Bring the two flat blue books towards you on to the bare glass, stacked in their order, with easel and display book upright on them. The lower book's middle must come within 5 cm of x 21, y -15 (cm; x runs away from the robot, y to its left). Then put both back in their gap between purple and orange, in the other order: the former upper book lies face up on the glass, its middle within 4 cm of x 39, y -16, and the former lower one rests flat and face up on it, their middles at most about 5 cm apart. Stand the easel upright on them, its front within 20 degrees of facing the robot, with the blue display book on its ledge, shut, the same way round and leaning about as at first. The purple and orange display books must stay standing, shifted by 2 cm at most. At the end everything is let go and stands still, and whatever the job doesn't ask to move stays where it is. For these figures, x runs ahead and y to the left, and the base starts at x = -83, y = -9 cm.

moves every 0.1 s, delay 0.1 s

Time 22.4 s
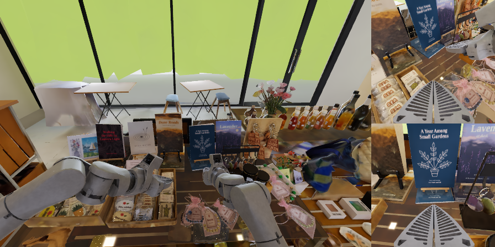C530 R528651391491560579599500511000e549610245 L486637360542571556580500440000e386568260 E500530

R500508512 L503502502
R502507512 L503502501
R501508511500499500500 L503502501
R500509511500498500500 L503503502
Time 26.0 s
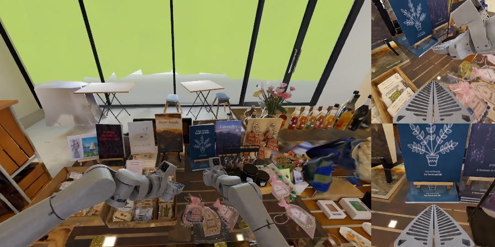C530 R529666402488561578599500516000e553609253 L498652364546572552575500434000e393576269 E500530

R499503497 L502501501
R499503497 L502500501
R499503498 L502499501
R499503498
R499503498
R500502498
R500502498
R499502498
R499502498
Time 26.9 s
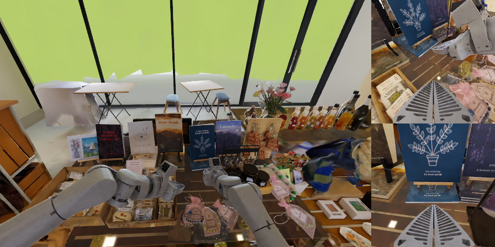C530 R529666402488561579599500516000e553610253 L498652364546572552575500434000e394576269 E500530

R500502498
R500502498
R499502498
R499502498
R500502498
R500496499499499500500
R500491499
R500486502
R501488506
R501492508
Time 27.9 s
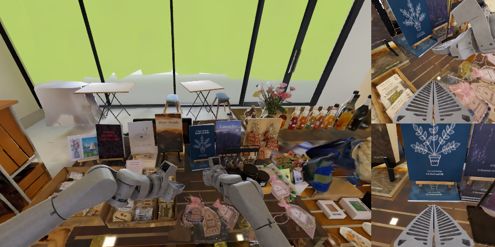C530 R528665400487562577598500517000e554609253 L498652364546572552575500434000e394576269 E500530

R501495508
R501495508
R500495508
R500495507
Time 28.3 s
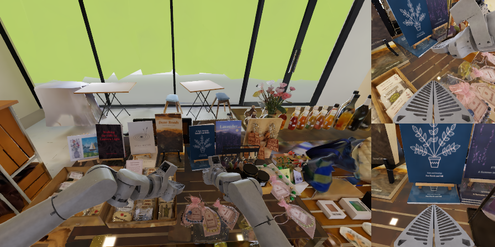C530 R528665401487562577599500517000e553609255 L498652364546572552575500434000e394576269 E500530

R500495507
R500495507
R500495508
R499495508
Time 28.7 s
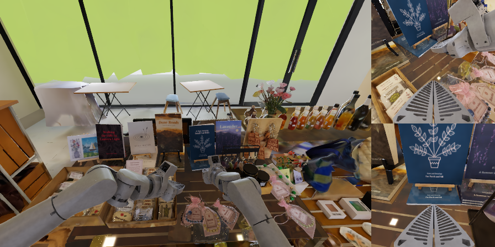C530 R528665403487562577599500517000e553609256 L498652364546572552575500434000e394576269 E500530

R499495507
R499495507
R499495507
R499494506
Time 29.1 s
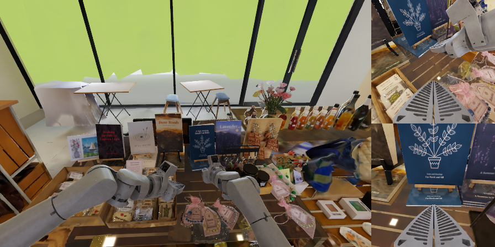C530 R527665404487562577599500517000e553609257 L498652364546572552575500434000e394576269 E500530

R500494505
R501494505
R501495505
R501495504
R501496503
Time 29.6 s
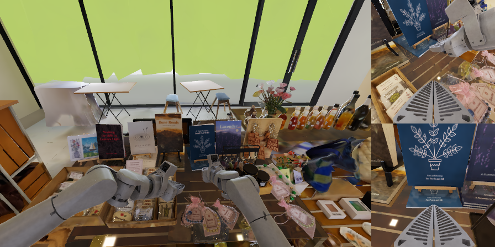C530 R527665405487562577599500517000e553609257 L498652364546572552575500434000e394576269 E500530

R501497502
R501498501
hold
hold
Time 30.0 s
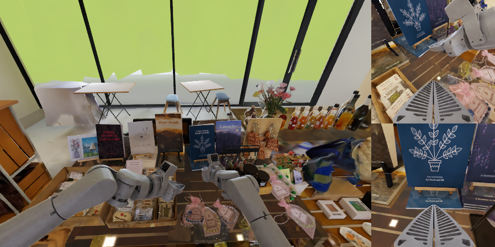C530 R527664405487562578599500517000e553608258 L498652364546572552575500434000e394576269 E500530

hold
R500499506
R500500510
R500500511
R499501510
R499501509
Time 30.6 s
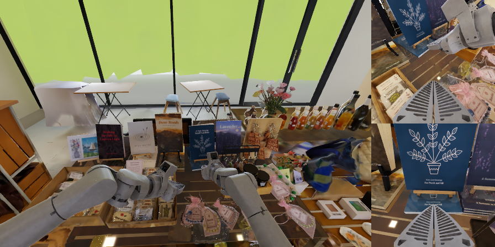C530 R527664409487561578599500517000e552608261 L498652364546572552575500434000e394576269 E500530

R499501508
R499502505
R499502504
R498502505
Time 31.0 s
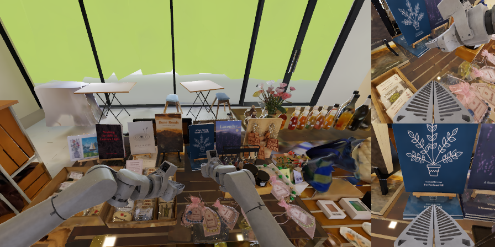C530 R527664412487561578599500517000e552607263 L498652364546572552575500434000e394576269 E500530

R498502505
R499502505
R499502504
R499502503
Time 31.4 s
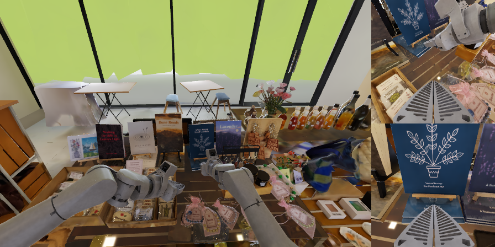C530 R526664414487561578599500516000e551606266 L498652364546572552575500434000e394576269 E500530

R499502503
R498502503
R498502502
R499502502
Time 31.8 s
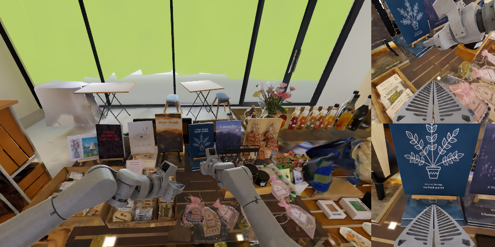C530 R526664416487561578599500516000e551605267 L498652364546572552575500434000e394576269 E500530

R499502502
R499502502
R498502502
R498502501
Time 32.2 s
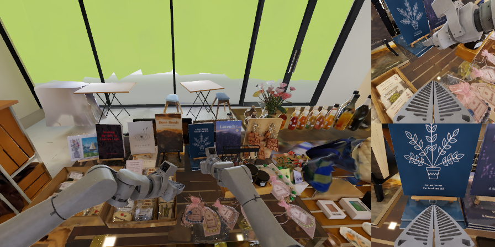C530 R526664417487561578599500516000e551605268 L498652364546572552575500434000e394576269 E500530

R499500498
R500498495
R500499495
R501503496
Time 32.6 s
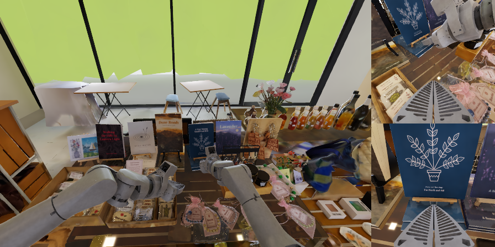C530 R526662417487561578599500517000e550605268 L498652364546572552575500434000e394576269 E500530

R501503497
R501503498
R501503498
R501503498
R500503498
R500502498
R500502499
hold
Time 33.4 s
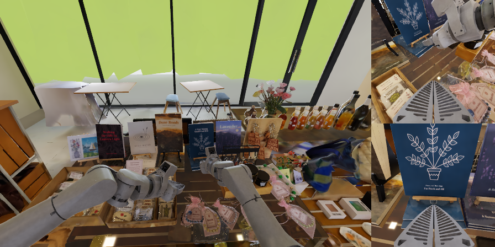C530 R526663416487561578599500517000e551605268 L498652364546572552575500434000e394576269 E500530

hold
hold
hold
R500499497
R500499495
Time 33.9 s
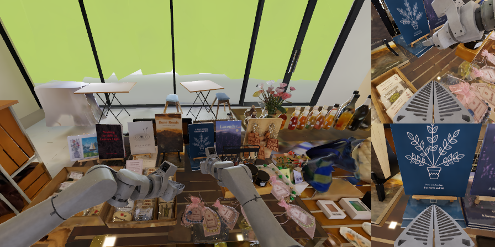C530 R526663416487562578599500517000e551605268 L498652364546572552575500434000e394576269 E500530

R501499494
R501500494500501500500
R501500495
R500499495
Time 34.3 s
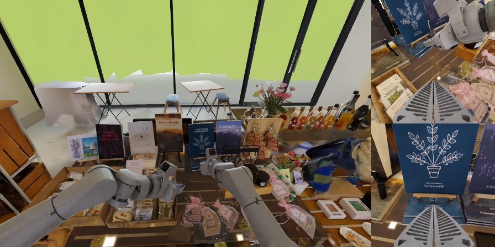C530 R526663414487561578599500516000e551606266 L498652364546572552575500434000e394576269 E500530

R501499497
R501500497
R501500497
R502500496
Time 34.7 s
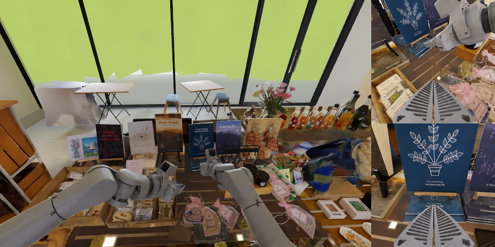C530 R526663413487561578599500516000e551606265 L498652364546572552575500434000e394576269 E500530

R502500496
R502500497
R502500497
R502500497
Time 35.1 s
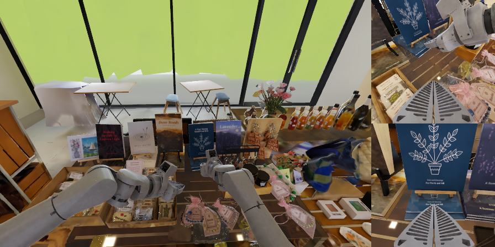C530 R526663411487561578599500516000e551607263 L498652364546572552575500434000e394576269 E500530

R502500497
R502500498
R502501498
R502502498
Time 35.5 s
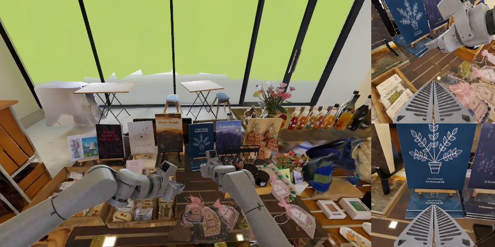C530 R526664410487562578599500516000e551607263 L498652364546572552575500434000e394576269 E500530

R501501499
hold
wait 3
R500499503
R499500506
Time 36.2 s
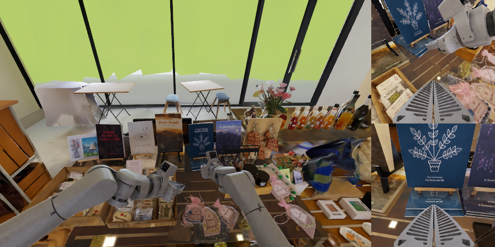C530 R526664410487562578599500516000e551607262 L498652364546572552575500434000e394576269 E500530

R499499508
R498498507
R498498507
R498498506
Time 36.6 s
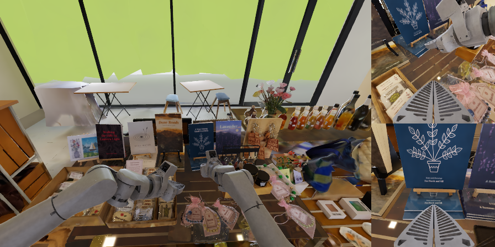C530 R526665412488562578599500516000e551606264 L498652364546572552575500434000e394576269 E500530

R498499506
R498499505
R498499504
R498500503
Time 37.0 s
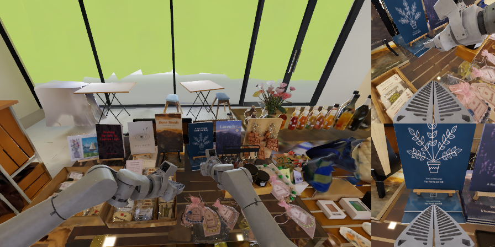C530 R526664414488561578599500516000e550606266 L498652364546572552575500434000e394576269 E500530

R498500503
R498500503
R498500503
R498500503
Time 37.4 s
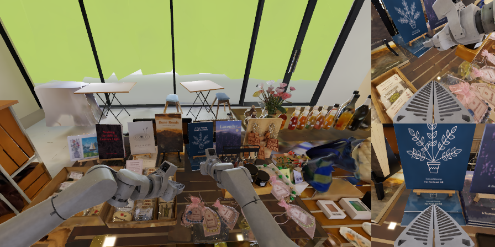C530 R526664416488561578599500516000e550605267 L498652364546572552575500434000e394576269 E500530

R498500503
R498500503
R498498500
R499496496
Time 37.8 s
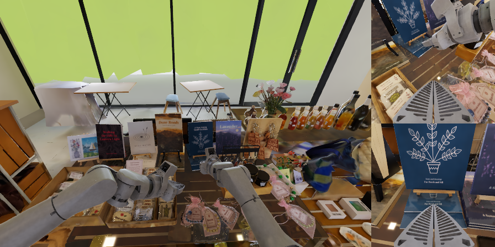C530 R526664417488561578599500516000e550605268 L498652364546572552575500434000e394576269 E500530

R499497497
R499500498
hold
hold
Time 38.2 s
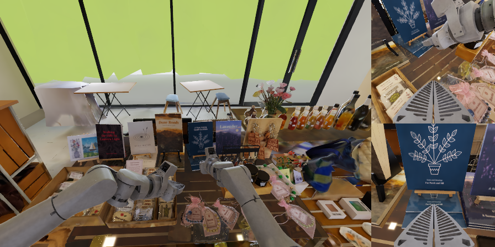C530 R526663416487561578599500516000e549605267 L498652364546572552575500434000e394576269 E500530

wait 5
R502498499500505500500
R504497498500509500500
R503499497500505501500
R503502497
R505505499
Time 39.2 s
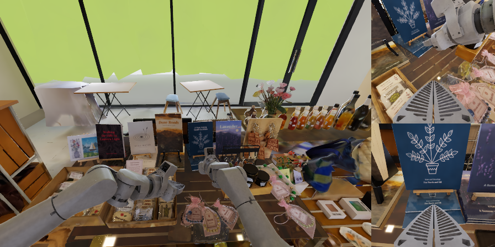C530 R526663415493562578600500509000e546605266 L498652364546572552575500434000e394576269 E500530

R503506500
R502508499
R502509497
R501507497
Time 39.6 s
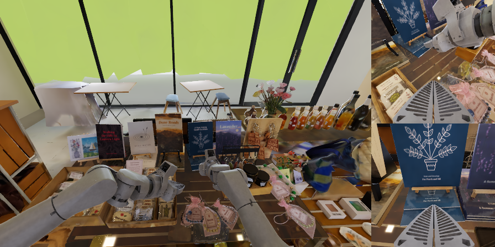C530 R527665415493561579600500509000e546605265 L498652364546572552575500434000e394576269 E500530

R501507496
R501507495
R501507495
R500507491
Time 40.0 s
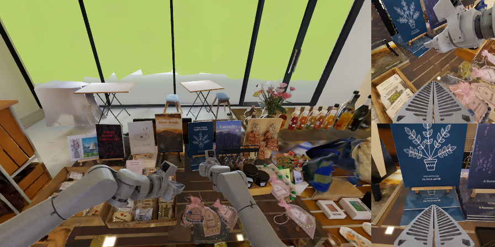C530 R527665414493560580600501509000e547605264 L498652364546571552575500434000e394576269 E500530

R499507488
R498507485
R497507482
R498507485
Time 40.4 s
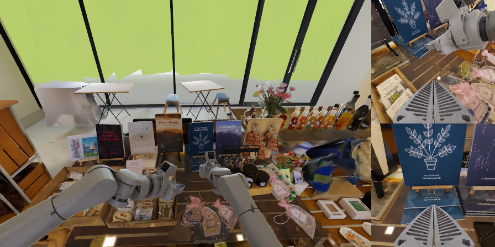C530 R527665411493560580600501508000e546606261 L498652364546571552575500434000e394576269 E500530

R498507484
R497507482
R497507485
R497507486
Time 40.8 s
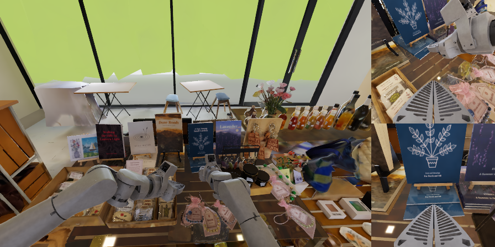C530 R526665407493560580600501508000e547607257 L498652364546571552575500434000e394576269 E500530

R497507485
R497507484
R497507485
R497507486
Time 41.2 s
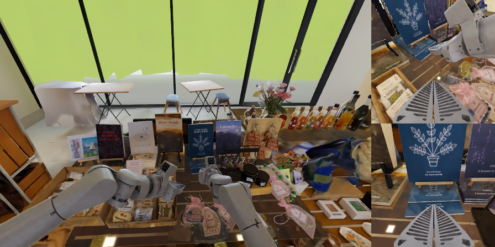C530 R525665403493560580600501508000e546608253 L498652364546571552575500434000e394576269 E500530

R497507487
R498507488
R498507490
R498507490
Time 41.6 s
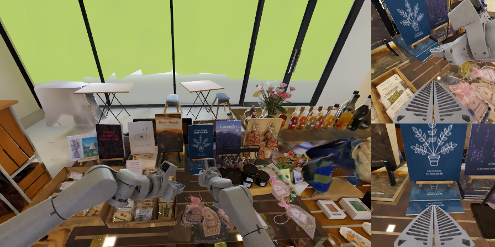C530 R525665400493560580600501508000e546609250 L498652364546571552575500434000e394576269 E500530

R498507490
R498507490
R498507492
R498503495
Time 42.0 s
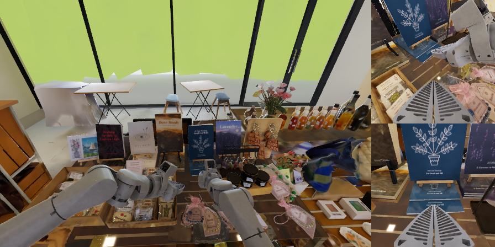C530 R524665398493560580600501508000e546609248 L498652364546571552575500434000e394576269 E500530

R499499497
R499495499
R499489503
R499491504
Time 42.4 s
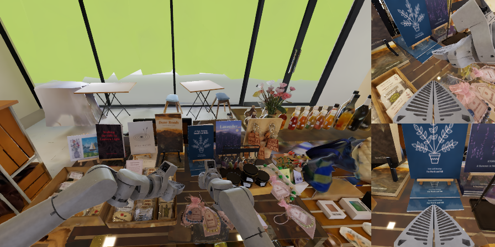C530 R524665396493562578600500509000e546609248 L498652364546571552575500434000e394576269 E500530

R499495503
R499498502
R500498501
R500498501
hold
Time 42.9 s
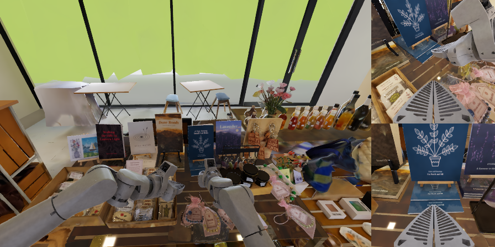C530 R524663397493562578600500509000e546609249 L498652364546571552575500434000e394576269 E500530

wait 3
R502499506500501500500
R503498512500502500500
R503499513
R503501514
